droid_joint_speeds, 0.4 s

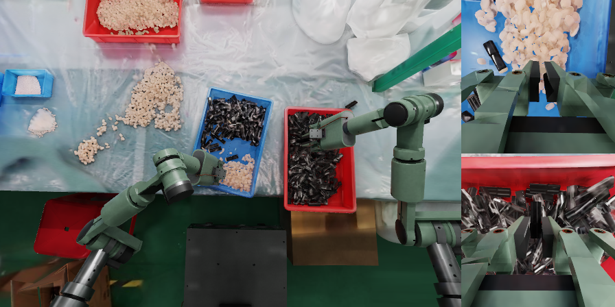R joints 153 -78 -92 -51 34 109 -72, 597 -229 66, 0 24 -97, 100 -2 -1, 14. L joints 35 94 -57 -74 -50 98 41, 474 71 41, -7 -33 -94, -98 21 0, 6. Camera 451 41 834, 12 0 -99, 2 -100 0

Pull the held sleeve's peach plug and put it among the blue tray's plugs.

[0.00, 0.00, 0.00, 0.00, 0.00, 0.00, 0.00, 0.61, 0.00, 0.00, 0.00, 0.02, 0.00, 0.00, -0.01, 0.68]
